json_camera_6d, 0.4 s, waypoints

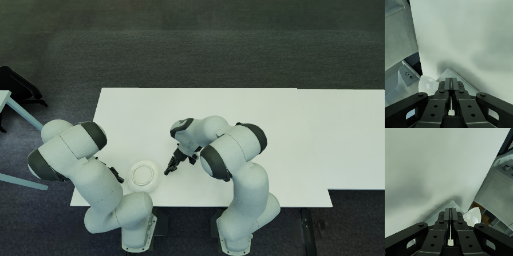R -140 244 1145, -61 77 19, 13 32 -94, 1. L -393 285 1125, 79 54 29, -13 -32 94, 1. Camera 1172, 0 -48 -88
{"right": {"position": [-0.140, 0.244, 1.145], "rotation": [0.786, 0.544, 0.295, 0.128, 0.324, -0.937], "gripper": 0.001}, "left": {"position": [-0.393, 0.285, 1.125], "rotation": [-0.604, 0.777, 0.178, -0.131, -0.316, 0.940], "gripper": 0.001}}

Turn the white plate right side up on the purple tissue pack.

{"right": {"position": [-0.142, 0.243, 1.143], "rotation": [0.750, 0.629, 0.206, 0.045, 0.262, -0.964], "gripper": 0.054}, "left": {"position": [-0.391, 0.284, 1.124], "rotation": [-0.532, 0.841, 0.101, -0.194, -0.237, 0.952], "gripper": 0.053}}
